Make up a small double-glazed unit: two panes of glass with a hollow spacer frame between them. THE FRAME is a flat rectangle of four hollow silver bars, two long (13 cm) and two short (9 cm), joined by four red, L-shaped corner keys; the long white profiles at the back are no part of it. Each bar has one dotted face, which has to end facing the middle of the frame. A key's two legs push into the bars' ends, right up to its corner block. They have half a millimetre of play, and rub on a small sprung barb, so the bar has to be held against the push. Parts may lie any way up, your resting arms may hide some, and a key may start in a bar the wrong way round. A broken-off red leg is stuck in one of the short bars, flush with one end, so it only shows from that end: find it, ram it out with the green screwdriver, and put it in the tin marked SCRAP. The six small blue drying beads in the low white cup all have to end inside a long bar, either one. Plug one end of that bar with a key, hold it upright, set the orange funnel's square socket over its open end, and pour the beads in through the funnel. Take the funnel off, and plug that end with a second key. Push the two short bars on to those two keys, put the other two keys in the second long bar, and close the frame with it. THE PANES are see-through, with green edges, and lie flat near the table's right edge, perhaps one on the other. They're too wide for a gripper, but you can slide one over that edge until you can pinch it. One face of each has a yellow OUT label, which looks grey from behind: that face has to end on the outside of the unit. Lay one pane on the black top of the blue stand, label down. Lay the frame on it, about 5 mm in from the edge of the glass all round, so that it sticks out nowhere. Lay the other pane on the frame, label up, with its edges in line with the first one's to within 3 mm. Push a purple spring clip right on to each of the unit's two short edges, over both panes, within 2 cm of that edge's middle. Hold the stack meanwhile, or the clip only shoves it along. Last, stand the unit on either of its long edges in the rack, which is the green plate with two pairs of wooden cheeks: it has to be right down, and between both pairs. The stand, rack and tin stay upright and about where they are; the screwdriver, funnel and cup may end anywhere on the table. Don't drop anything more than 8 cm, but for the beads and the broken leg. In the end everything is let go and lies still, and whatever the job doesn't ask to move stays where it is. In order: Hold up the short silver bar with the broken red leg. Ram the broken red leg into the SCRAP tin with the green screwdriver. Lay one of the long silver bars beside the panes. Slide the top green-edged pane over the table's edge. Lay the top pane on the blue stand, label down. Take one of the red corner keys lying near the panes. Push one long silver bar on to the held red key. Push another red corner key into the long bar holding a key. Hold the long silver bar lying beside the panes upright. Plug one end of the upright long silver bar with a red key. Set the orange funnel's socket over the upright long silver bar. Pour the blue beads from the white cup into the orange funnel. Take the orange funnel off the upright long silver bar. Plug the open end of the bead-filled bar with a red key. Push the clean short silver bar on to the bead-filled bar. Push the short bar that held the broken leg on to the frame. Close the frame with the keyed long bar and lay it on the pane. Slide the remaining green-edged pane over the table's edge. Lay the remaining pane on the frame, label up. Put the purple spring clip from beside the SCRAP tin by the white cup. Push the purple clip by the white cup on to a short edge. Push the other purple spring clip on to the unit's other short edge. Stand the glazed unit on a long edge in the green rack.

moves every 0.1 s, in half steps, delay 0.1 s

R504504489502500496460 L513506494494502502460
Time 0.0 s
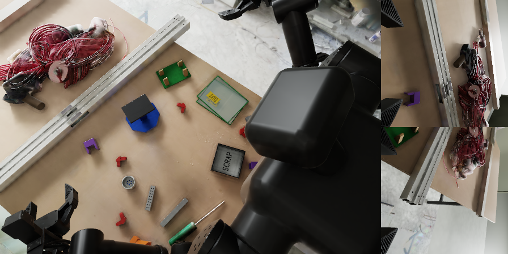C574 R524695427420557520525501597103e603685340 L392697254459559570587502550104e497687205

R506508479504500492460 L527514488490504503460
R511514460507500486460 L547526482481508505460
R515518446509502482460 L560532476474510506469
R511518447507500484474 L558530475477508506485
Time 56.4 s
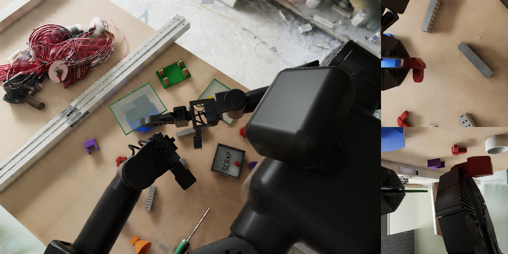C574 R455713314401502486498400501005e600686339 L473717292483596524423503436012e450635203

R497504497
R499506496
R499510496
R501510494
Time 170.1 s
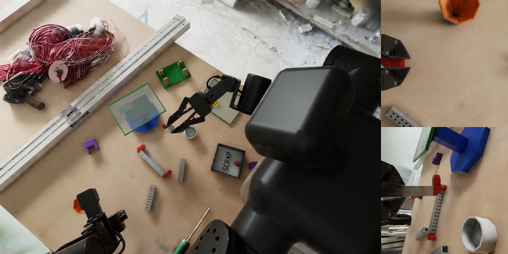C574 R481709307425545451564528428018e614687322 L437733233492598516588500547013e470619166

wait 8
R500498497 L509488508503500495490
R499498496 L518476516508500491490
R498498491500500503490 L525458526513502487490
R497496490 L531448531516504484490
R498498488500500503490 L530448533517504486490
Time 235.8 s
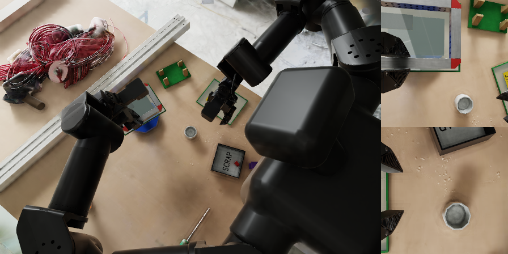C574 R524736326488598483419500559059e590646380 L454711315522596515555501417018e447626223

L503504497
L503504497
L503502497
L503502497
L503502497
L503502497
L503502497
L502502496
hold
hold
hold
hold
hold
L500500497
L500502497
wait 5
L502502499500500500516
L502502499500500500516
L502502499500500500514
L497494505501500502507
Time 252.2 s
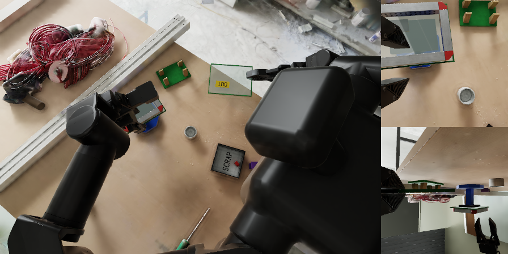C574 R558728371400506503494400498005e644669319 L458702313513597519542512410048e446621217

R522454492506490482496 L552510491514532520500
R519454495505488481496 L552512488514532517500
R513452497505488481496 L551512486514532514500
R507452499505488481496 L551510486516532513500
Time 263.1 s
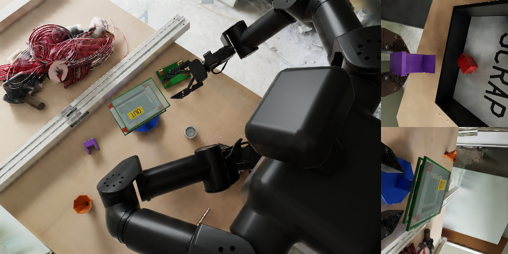C574 R476715346415521452448471580060e583645380 L575732281572570500499500600026e460654245

R502502496480498498500 L485486513
R502504496480498498500 L486488512
R503506495483498498500 L488490510
R502502496477498501500 L492492506
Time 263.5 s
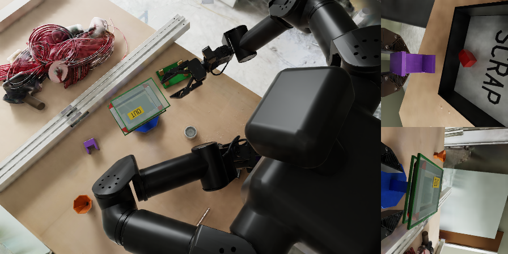C574 R475714346415515449447483583060e582649378 L572730282571570500499500600026e459652244

R501496494469496503500 L497496505
R502502493480496501500 L497498503
R503506495487498500500e508526485 L497498503
R502498499488500502500e508522485 L497498503
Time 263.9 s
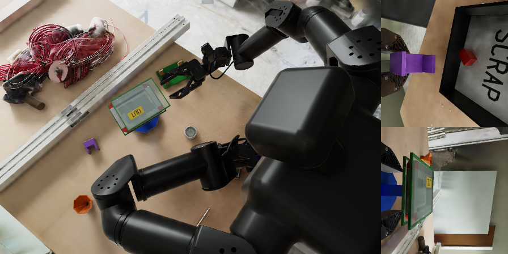C574 R475712345416505445445496584060e580656374 L572729283571570500499500600026e458651244

R501502502491502502500 L498500504
R503504497 L497500505
R503504497 L495500504
R503502497 L497500503
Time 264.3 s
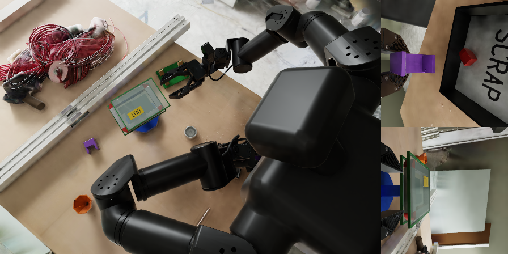C574 R474712345416500446446499584060e581659372 L572729283571570500499500600026e458651244

R503502497 L497500503
R503502497 L497500503
R503502497 L497500503
R503502497
R503502497
R503502500
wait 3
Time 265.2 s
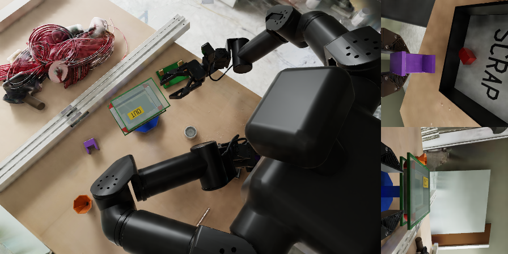C574 R474712345416500445445499584060e581659372 L572729283571570501499500600026e458651244

R493500495 L491496510500494500490
R485498489500498500500 L480490522499488498490
R480496483 L462488539497478497490
R477494485 L450488549497472497490
R482496491 L455492543499476498490
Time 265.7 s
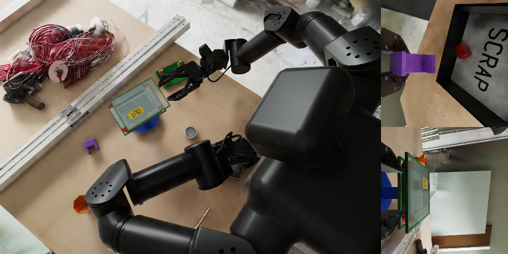C574 R472712343417500445445500583060e580659372 L566727288572569507488502599026e456650240

R483496488 L456492541496474498490
R481498487 L453492547496470498490
R483498488 L455496543499474498490
R484498490 L456498541499472498490
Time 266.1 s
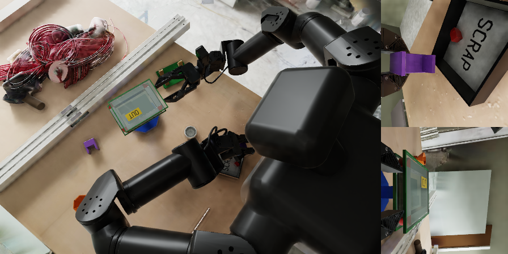C574 R469712341417500445445500583060e578659371 L557725297570568519470504595026e454649233

R481498490 L452498545496466498490
R485498492 L463498534497476500490
R492498496 L463500534498474501490
R496498498 L455500543498466501490
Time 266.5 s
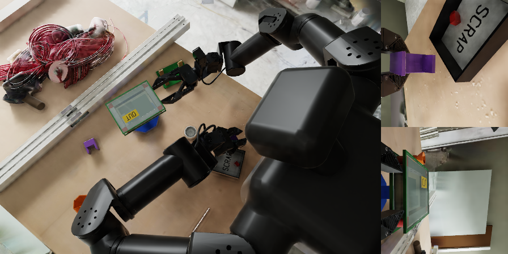C574 R467712339417500445445500583060e576660370 L549724306566569532452505588026e454650228

R496498498 L449502548498462501490
R497498497 L450506549498460501490
R497498497 L454510548500460500490
R496498498 L457510546500460500490
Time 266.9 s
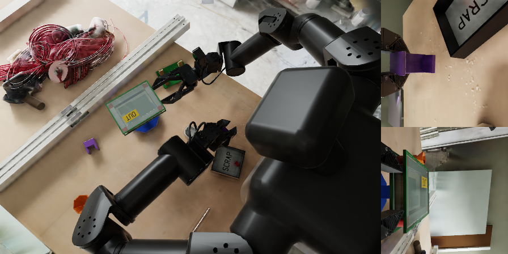C574 R467712339417500445445500583060e576660370 L538725316553569548430505571026e455652225

R496498498 L461516543498460501490
R497498497 L463516546500462503490
R497498497 L467520548501462502490
R496498498 L467522548501462502490
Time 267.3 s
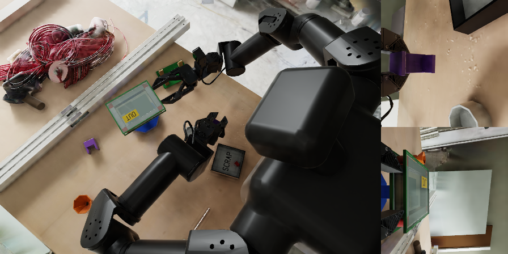C574 R467712339417500445445499583060e576660370 L528727326536570562412503548026e458657224

R496498498 L488516526499478498490
R497498497 L494516524500484497490
R497498497 L485520528503480500490
R496498498 L483522527501478502490
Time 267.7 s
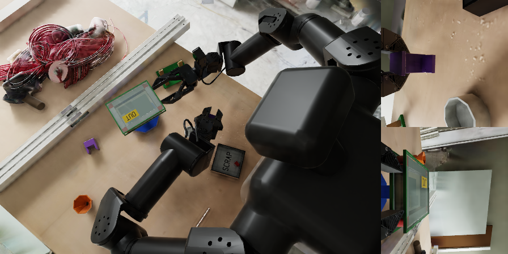C574 R467712339417500445445499583060e576660370 L523731333523570568405502531026e461662226

R496498498 L496514514500488500490
R497498497 L504514507499494498490
R497498497 L499520506
R497498497 L499520506500496500490
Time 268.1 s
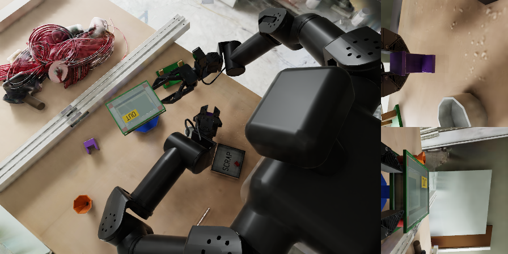C574 R467712339417500445445499583060e576660370 L521734336517570570403501523026e464666227

R497498497 L500518503
R497498497 L504516502500498500490
R497498497 L504512502
R497498497 L506512501
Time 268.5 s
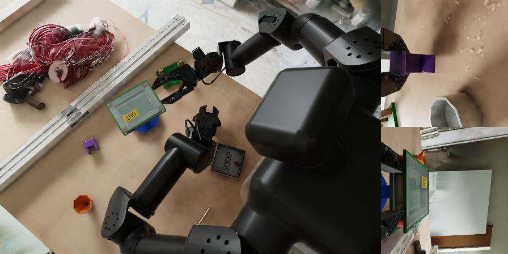C574 R467712339417500445445499583060e576660370 L520737337515570570402501520026e465667227

L506512498
L506514498
L506512498
L506506498
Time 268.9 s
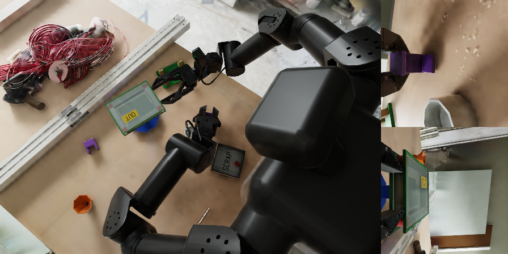C574 R467712339417500445445499583060e576660370 L520739337515570570402501520026e466668227

L506502498
L506502498
L506502498
L506502498
L503502497
L503502497
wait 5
L502502499500500500518
L502502499500500500518
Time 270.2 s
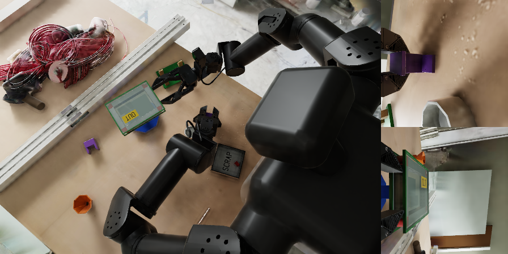C574 R467712339417500445445499583060e576660370 L521739337515569570402501520026e466668227

L500502500500500500517
L497498503500498500508
L495498504
L498496504
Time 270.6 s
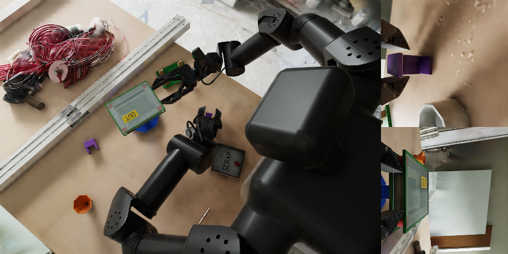C574 R467712339417500445445499583060e576660370 L521740336515570570402501520042e466668227

L495496504
L495496504
R505500503 L493488495
R511500507 L492478484
R523502512502498499500 L486460467
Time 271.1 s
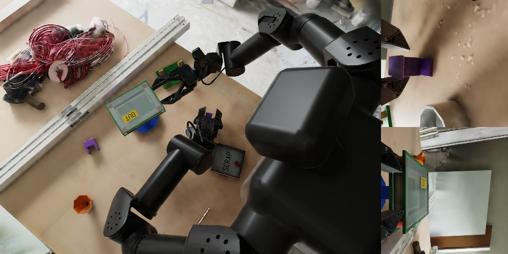C574 R467711339417500444444499583060e576659371 L522739335516570570402502520042e466668226

R532508520505498496500 L480448457
R528508521506498495500 L480456467
R530512514510496494490 L467462467501498504500
R535514507515492490490 L457460461499496508500
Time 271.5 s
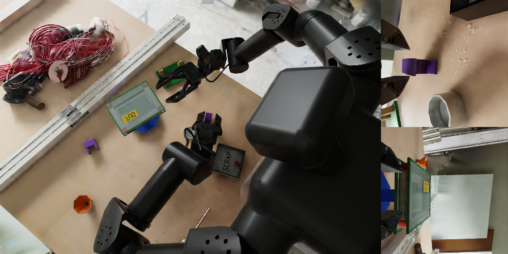C574 R472712340419503442442498581059e579657373 L520731327515570570402502520042e462664219

R532514510512492490492 L456466466499496508500
R526508512514492491500 L447476474499494511518
R528514505515492490500 L433482473499490514518
R530512508515492490500 L424484472498490517515
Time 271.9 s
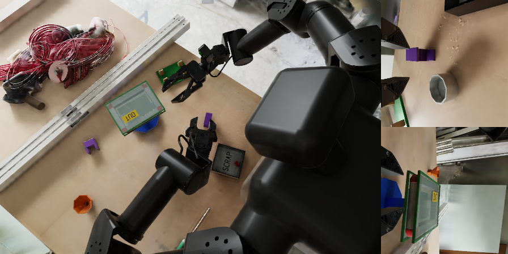C574 R478714339424514437435494576051e582652376 L511726320509572569402496517050e459659212

R520508509508496494500 L452488483499494511506
R518508509508496494500 L449490485498492510500
R524514504512492490500 L435492481497490513500
R529512507515492490500 L420490478497486515500
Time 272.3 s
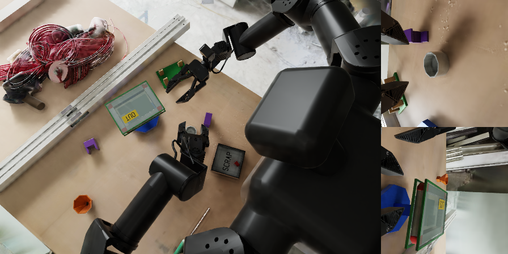C574 R482716339429522434431492572051e584647379 L501725315499574567401488512060e457655208

R518506509510496494500e522484508 L446492488499490511500
R519508507509496492500e522486508 L446492488498490510500
R524508506511494491500 L433494483498488510500
R528510505514492491500 L418494480497486513500
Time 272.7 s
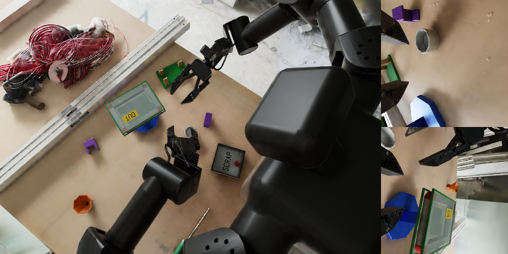C574 R486717338433530432427491568051e586643381 L492725311490575565402482506060e457652204

R519508507510496494500 L443494488499490508500
R519508507510494494500 L443496488498490507500e505496481
R525512505514492491500 L433498483498486507500e505494478
R528510505515492490500 L421502477498482507500
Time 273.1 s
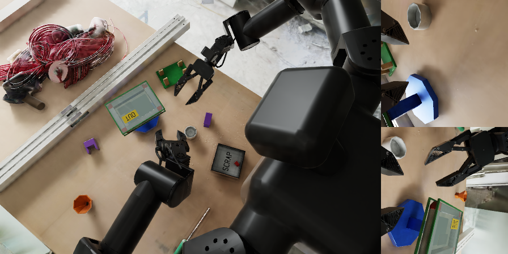C574 R490719338439539431422489562051e588639382 L480724308481575563403476499060e456650200

R519506507508496494500 L448500484498488504500
R519506507508496494500 L446500485498488504500
R525514505512494490500 L435502484497486503500
R528510503515492490500 L418504480497482503500
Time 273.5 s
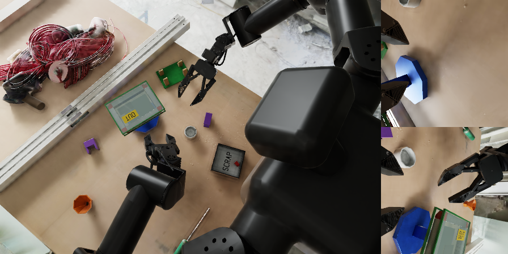C574 R495721337447549431418489556051e590634383 L468726303473576559404473490060e457648196

R518504506509494495500 L441498489500488503500
R519506505508494494500 L443500488498490501500
R525514505512494490500 L433502485499486498500
R528512503515492490500 L415502482496482498500
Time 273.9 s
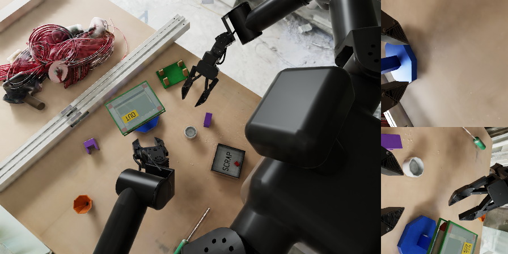C574 R498722337453555431414489550051e591631384 L458727300469577555405473484060e457646194

R519504505509494495500e516492500 L443500491497488500500
R519506505509496495500e516494500 L442498493499490498500
R525512505511494491500 L434502490496488493500
R527510501512492490500 L413500486495484494500
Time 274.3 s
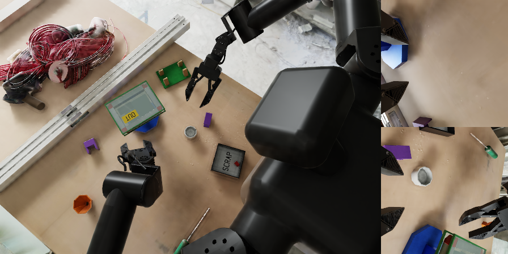C574 R503724336460563434411489544051e593629385 L447729297467580550406475477060e456644193

R517506504510496494500 L438494494497488497500
R518506503509494495500 L442494499498490494500
R527510504511492491500 L433498498495488488500
R528512503514492488500 L412494498494486490500
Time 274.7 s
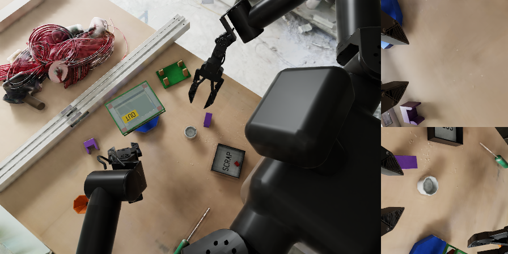C574 R508725335468571437407491537051e593626385 L434731294468585543407481469060e455642195

R518506503510496494500 L441490505498490494500
R520506502509494495500 L441486510496490493500
R527510504511492491500 L434490508493490485500
R528512500512492490500 L413484515493488485500
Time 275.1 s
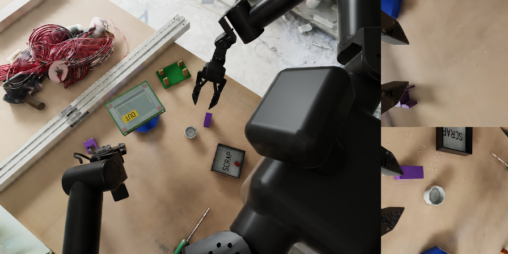C574 R512727335476577441405494530051e593623385 L422732293473589536408487463060e453641200

R517506499509496495500e506498501 L442484515496492493500
R516506500506496495500e507502499 L450484521496492493500
R515506503508496494500 L454490517494492490500
R517508502508496494500 L448486522495492491500
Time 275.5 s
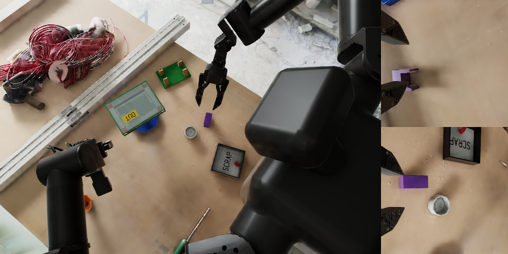C574 R516728335483582446403496525051e593622385 L412731294479593530409494458060e450639211

R513504500505496496500 L460488520496494493500
R511506501505498496500 L467488517496496495500
R510506502 L475490513497498497500
R508504501503498497500 L479490512499498496500
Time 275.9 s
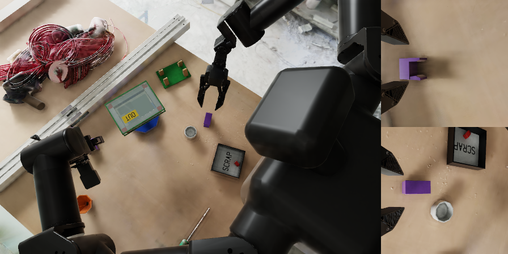C574 R518729335486584448403498523051e592621385 L405731296484595526411497455060e449637220

R508504504 L482492510
R505504503 L483492511499498498500
R507506502503500497500 L485494510497498497500
R507506502 L485492510
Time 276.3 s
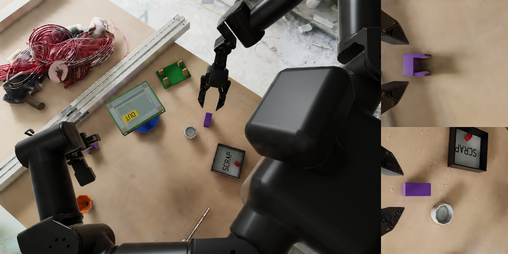C574 R519729334487585449402498521051e592621386 L402730298486596525411499454060e448636226

R506504501 L485492510499498498500
R505504503502500499500 L488494507
R505502503 L492494506
R503502503 L495494504
